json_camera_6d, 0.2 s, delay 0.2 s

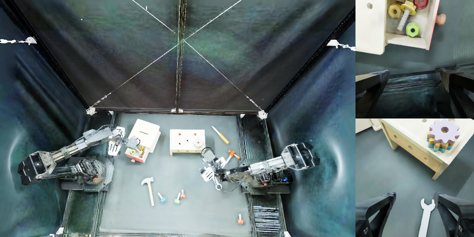R 149 259 1119, -42 -5 91, 77 -56 32, 64. L -320 152 1121, 1 40 92, -19 90 -39, 63. Camera 1242, 2 -44 -90
{"right": {"position": [0.149, 0.259, 1.119], "rotation": [-0.491, -0.828, -0.270, 0.765, -0.558, 0.321], "gripper": 0.064}, "left": {"position": [-0.320, 0.152, 1.121], "rotation": [0.982, 0.170, -0.085, -0.190, 0.900, -0.393], "gripper": 0.063}}

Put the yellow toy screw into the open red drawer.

{"done": true}
